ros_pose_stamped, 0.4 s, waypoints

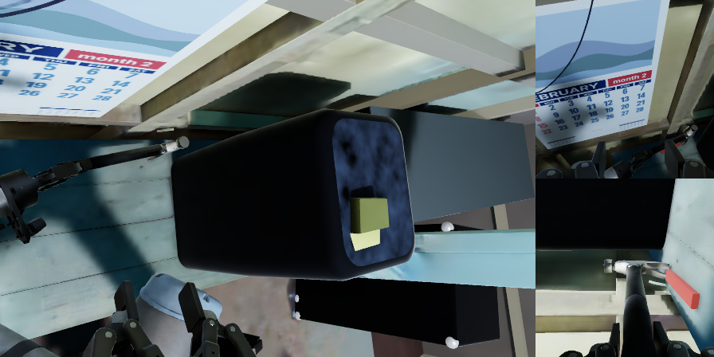R 578 -75 93, 38 -92 -7, -6 5 -100, 32. L 375 52 708, 73 -13 -67, -18 -98 -1, 54. Camera 429 209 1044, 10 -64 -76, -7 -76 64
right_pose: {position: {x: 0.5777, y: -0.0750, z: 0.0932}, orientation: {x: -0.158, y: 0.714, z: -0.671, w: 0.120}}
right_gripper: {position: 0.0319}
left_pose: {position: {x: 0.3745, y: 0.0521, z: 0.7076}, orientation: {x: 0.910, y: -0.083, z: 0.406, w: 0.034}}
left_gripper: {position: 0.0544}

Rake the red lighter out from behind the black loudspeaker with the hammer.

right_pose: {position: {x: 0.5741, y: -0.0667, z: 0.0913}, orientation: {x: -0.159, y: 0.713, z: -0.673, w: 0.119}}
right_gripper: {position: 0.0004}
left_pose: {position: {x: 0.3745, y: 0.0522, z: 0.7075}, orientation: {x: 0.910, y: -0.083, z: 0.406, w: 0.034}}
left_gripper: {position: 0.0541}
